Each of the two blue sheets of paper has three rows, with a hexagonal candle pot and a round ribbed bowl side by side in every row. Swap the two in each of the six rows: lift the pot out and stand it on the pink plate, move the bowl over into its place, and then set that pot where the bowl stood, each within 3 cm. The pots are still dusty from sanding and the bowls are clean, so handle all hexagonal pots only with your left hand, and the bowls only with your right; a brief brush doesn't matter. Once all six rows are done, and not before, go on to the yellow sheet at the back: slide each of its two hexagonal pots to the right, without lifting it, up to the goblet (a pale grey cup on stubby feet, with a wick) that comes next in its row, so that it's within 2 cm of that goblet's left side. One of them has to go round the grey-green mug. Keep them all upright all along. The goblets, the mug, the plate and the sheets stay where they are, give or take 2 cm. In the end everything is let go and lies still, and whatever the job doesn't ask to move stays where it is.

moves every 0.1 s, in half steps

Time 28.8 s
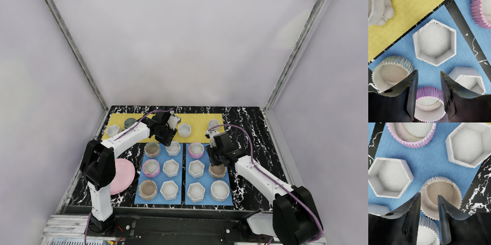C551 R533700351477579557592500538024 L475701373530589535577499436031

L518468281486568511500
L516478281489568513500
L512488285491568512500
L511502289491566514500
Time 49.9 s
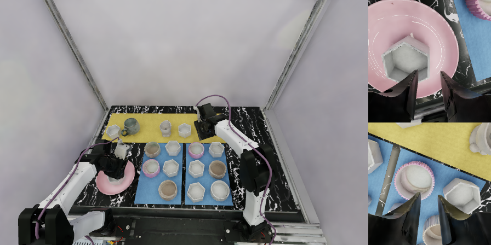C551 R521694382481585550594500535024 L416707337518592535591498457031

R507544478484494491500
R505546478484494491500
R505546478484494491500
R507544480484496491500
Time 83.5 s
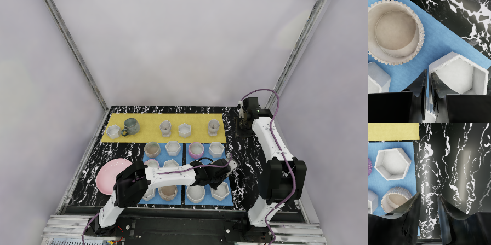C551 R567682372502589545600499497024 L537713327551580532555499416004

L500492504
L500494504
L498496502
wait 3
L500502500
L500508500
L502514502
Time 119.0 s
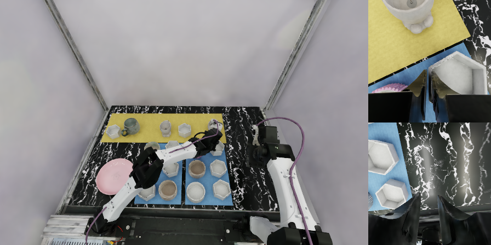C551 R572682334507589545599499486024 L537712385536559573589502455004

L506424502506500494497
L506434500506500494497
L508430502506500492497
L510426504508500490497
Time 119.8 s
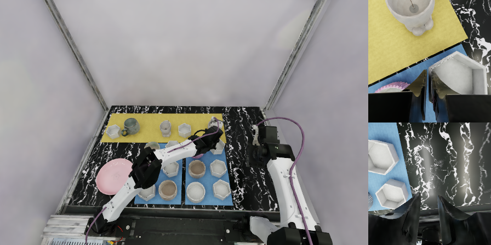C551 R572682334507589545599499486024 L537709385535559573589502455004

L508458502506500494497
L504480500
hold
L500516496
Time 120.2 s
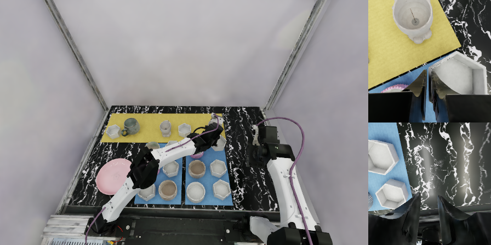C551 R572682334507589545599499486024 L538701386537555575589500455004

L500516496
L500516496
L500516496
L498516498
L498516498
L498516498
L498516498
L498516498
L498514498
L498514498
L498514498
L498514500
L498514500
L498506500
L498500498
L484462495502500498497
L472424491506500496497
L427402481510498494497
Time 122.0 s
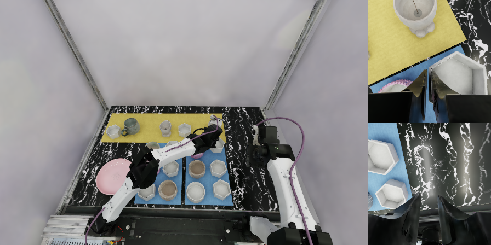C551 R572682334507589545599499486024 L534704384535559573589503455004

L393364475517498487497
R490502504500496500500 L357356470521496483497
R480502509500494500500 L345360481525496477497
R437508535498482500500 L339390483523494477497
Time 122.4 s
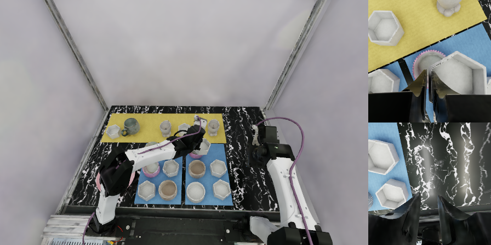C551 R571682334506589545599499488024 L510693376533556576591504458004

R397512559496470502500 L337426479517496481497
R358518584494460502500 L339452471513500485497
R344520595496458500500 L340460465511502485497
R342524599498460498505 L340460463511502485497
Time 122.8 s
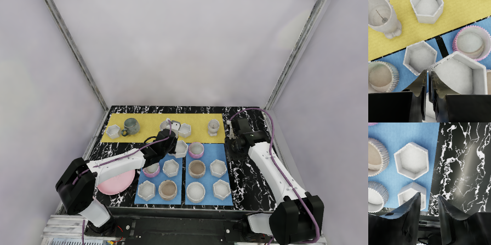C551 R549686346494592540599501514024 L480690369529555579593503463004

R340528601500460498505 L342460463511504487497
R342534599500460498506 L344472463508504490497
R342540597498460498500 L344488459504506494497
R346546593498458498500 L344508453498508498497
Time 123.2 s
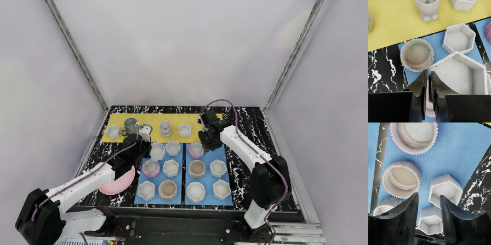C551 R524693362487593535594500535030 L450687364526551582595501470004

R350550585498456498500 L341524445492510500497
R381554563498462498500 L349530443490514502497
R410556542498468498500 L357532440490516502497
R451554514498478498500 L373532442490522500497
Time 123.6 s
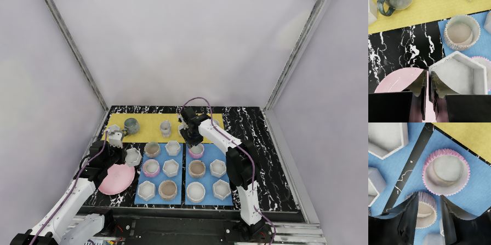C551 R506702373482593531586500550030 L420690357518553583598501478004

R476548503498486498500 L385532443492526498497
R486532499500492500500 L404534448494528496497
R492524494500494500500 L420536452498530496497
R495526486496494498500 L460552466500532494497
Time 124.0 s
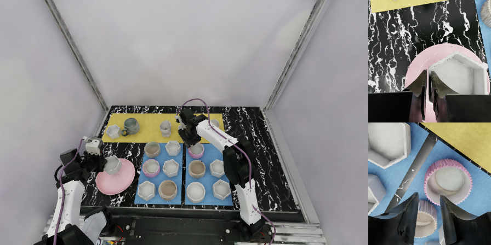C551 R504704375481593533585499553030 L398694351514557581598501481004

R497526482494494496500 L491564478502532494497
R497524480494494496500 L520576491506530492497
R497524480494496496500 L526578501510526494497
R499524480494496496500 L518562509514520495497
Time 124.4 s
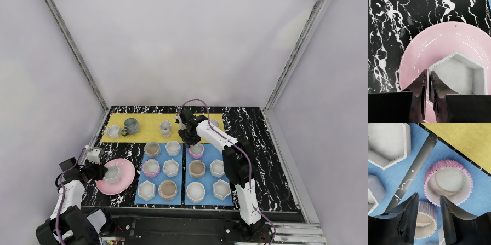C551 R504705375481593532585499553030 L396710345523561576596497474004

R499522482494496496500 L513546517516514499497
R497514488 L507520522518512499497
R498506494 L507504522518512499497
L509500516512510497497
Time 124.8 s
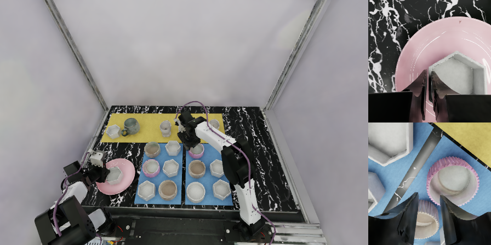C551 R504707373481594530584499555030 L395715347523558578596500472004

L512504507508510496497
L514504503506508496514
L514504501504508494509
L514504499502508494508
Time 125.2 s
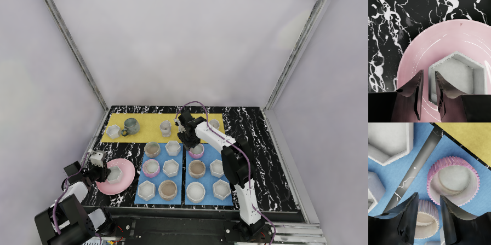C551 R504707373481594530584499555030 L395716348523557579596501471014

L514504499502508494500
L514502497502508494500
L514500499502508494500
L512500499502506496500
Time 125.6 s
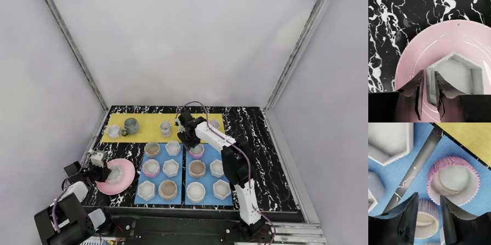C551 R504707373481594530584499555030 L396716348526556579595500469013

L508498498502504496512
L504494498500502498512
L504472500500500498513
L504450500500500498505
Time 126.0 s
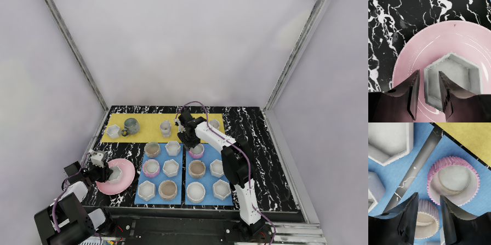C551 R504707373481594530584499555030 L397715347528556578595498468027

L504438502502498498506
L500430508
L504454504
L506478498496498496500
